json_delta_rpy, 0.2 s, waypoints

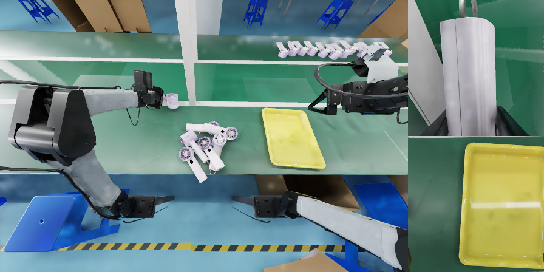R 274 -357 298, 46 -1 -89, 0 -100 1, 98. L 540 252 59, 72 -2 -69, 67 -23 70, 33. Camera 52 12 550, 44 -1 -90, 0 -100 2

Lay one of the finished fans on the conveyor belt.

{"right": {"position": {"x": 0.0, "y": 0.1, "z": 0.1}}, "left": {"position": {"x": 60.0, "y": 14.5, "z": 25.0}, "rotation": {"roll": -4.5, "pitch": -14.0, "yaw": 10.2}, "grip": 0.00}}
